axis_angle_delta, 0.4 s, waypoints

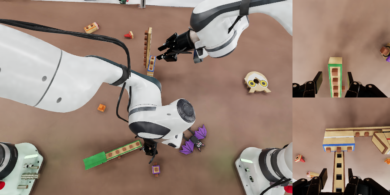R 476 -78 172, 10 69 -71, -99 15 1, 46. L 79 4 63, -15 34 -93, -92 -38 1, 53. Camera 5 1 790, 37 -2 -93, 2 -100 3

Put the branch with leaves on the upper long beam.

right position: 0.0 0.0 0.0; rotation: -0.36 0.82 -0.45 0.1; gripper: 4.7
left position: -0.6 1.8 -4.1; rotation: 0.91 0.42 -0.02 0.6; gripper: 5.3
